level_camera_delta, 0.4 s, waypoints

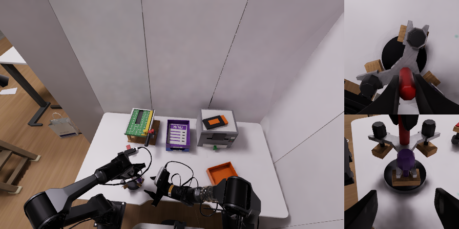R -97 872 234, -81 49 33, 38 0 93, 61. L -197 834 274, -8 98 16, 92 1 39, 16. Camera 972, 1 79 62, 100 -2 0

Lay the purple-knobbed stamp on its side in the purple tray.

R500500500500500500501 L501501499500501500524
